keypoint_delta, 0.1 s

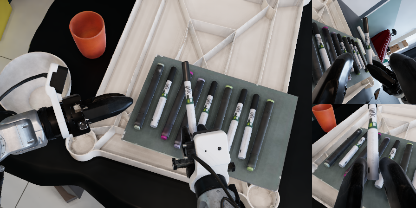R 64 611 236, -16 35 92, 99 5 16, 13. L -57 565 273, 93 8 36, 27 -82 -50, 43. Camera 733, 0 90 43, 100 0 0

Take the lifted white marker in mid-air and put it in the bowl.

R471507508484471501457468502 L507502503500503503502496498
